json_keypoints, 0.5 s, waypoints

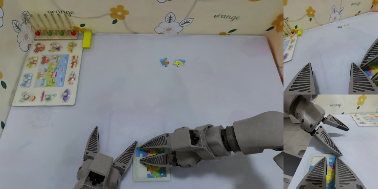R 293 -4 21, -16 75 -64, 98 18 -3, 26. L 328 93 28, 81 -6 -59, -19 -97 -17, 119. Base. Camera 227 -5 591, 42 6 -91, 13 -99 0
{"right": {"points": [311.7, -94.1, 97.9, 270.3, -8.0, 21.8, 315.7, 0.3, 20.4]}, "left": {"points": [231.5, 99.5, 98.7, 315.1, 25.6, 16.3, 341.2, 160.2, 39.4]}, "base": [0.0, 0.0, 0.000]}

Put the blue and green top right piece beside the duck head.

{"right": {"points": [302.3, -94.4, 98.6, 260.1, -8.3, 22.7, 306.1, 0.3, 21.3]}, "left": {"points": [229.9, 100.0, 94.7, 312.0, 26.6, 10.4, 338.6, 161.1, 34.0]}, "base": [-0.1, -0.1, 0.001]}
